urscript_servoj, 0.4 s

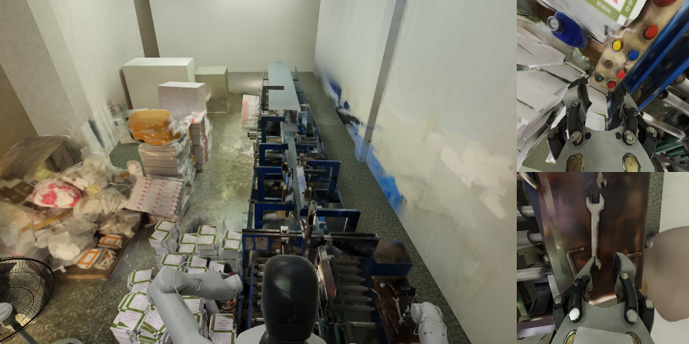R joints -115 -14 116 -79 -19 -8 48, 385 -664 292, 50 -15 -85, -12 -99 10, 29. L joints 151 49 -134 -111 -95 55 20, 416 257 305, 28 20 -94, 49 -87 -4, 51. Camera -373 61 1634, 83 2 -55, 3 -100 0
servoj([-1.9997, -0.2484, 2.0244, -1.3797, -0.3259, -0.1407, 0.8298]) # right
rq_move(193) # right
servoj([2.6414, 0.8492, -2.3355, -1.9372, -1.6646, 0.9565, 0.3414]) # left
rq_move(146) # left

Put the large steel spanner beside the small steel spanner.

servoj([-1.9946, -0.2553, 1.9974, -1.4315, -0.3349, -0.0715, 0.7943]) # right
rq_move(191) # right
servoj([2.5926, 0.9141, -2.2616, -1.9408, -1.8474, 0.8735, 0.4850]) # left
rq_move(145) # left
